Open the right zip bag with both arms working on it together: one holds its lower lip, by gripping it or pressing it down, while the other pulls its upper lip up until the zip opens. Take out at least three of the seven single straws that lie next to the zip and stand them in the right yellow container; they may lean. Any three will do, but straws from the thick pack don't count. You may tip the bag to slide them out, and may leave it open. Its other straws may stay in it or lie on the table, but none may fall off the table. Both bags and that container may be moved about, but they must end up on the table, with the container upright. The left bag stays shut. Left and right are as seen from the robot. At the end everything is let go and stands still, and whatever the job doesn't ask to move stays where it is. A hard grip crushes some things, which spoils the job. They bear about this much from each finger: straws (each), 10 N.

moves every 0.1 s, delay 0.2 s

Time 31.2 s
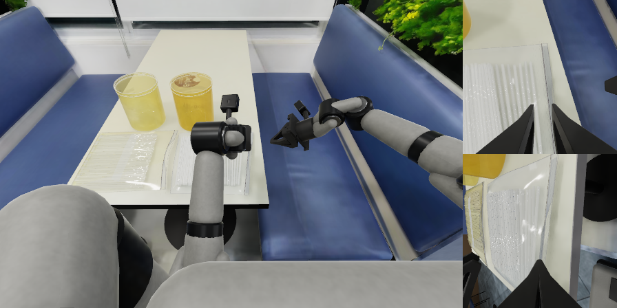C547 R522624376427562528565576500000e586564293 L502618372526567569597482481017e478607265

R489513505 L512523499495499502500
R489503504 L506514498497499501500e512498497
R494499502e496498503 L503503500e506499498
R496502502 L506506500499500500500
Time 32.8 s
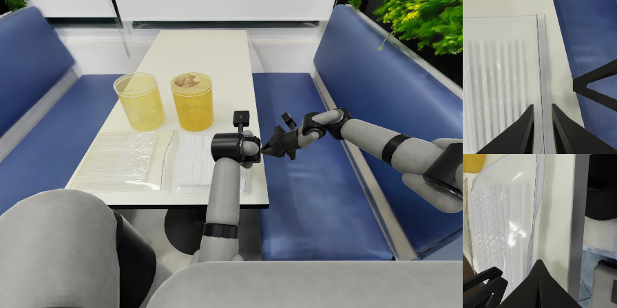C547 R517633378427563527566576500000e578565297 L507630372520573565598486486017e483607264

R496504500 L505503501499500500500
R496502500 L504504500
R497500500 L502501500
R498499501
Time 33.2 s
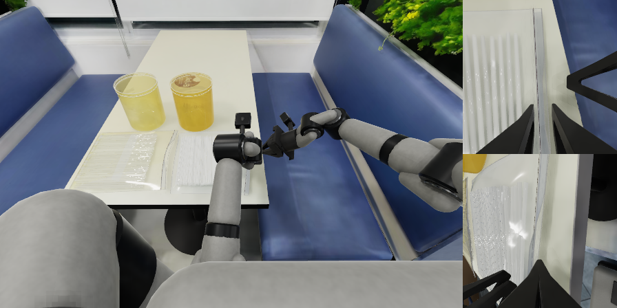C547 R516635377427563527566575501000e577565297 L508632372521574564598485485017e483607265

R498499501
R498498501
R498497501
hold
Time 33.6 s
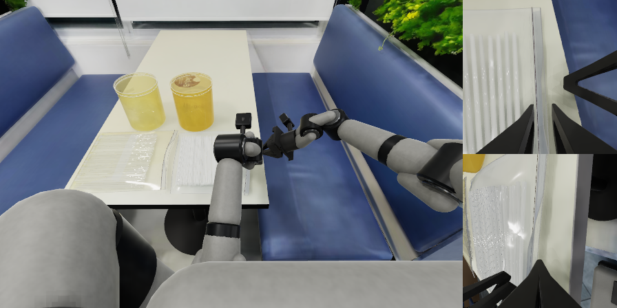C547 R515635378427563527565576501000e576566297 L508632372521574564598485485017e483606265

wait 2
R496502498 L501505499496500501500
R493504496 L501510498493500501500
R492505496 L500510498493500501500
R493504496 L497506499495499501500e511494505
